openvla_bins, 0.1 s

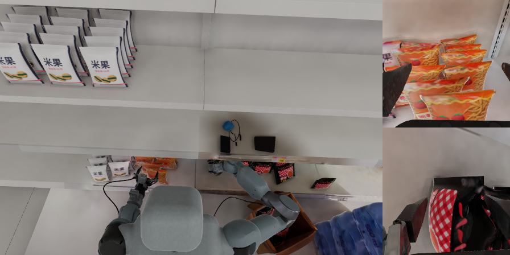R 150 275 1498, -28 22 93, -18 -97 17, 72. L -244 240 1290, 20 -64 74, 98 19 -11, 101. Camera 1602, 2 -55 -84

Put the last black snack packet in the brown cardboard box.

130 129 130 127 128 128 180 128 128 128 128 128 128 255
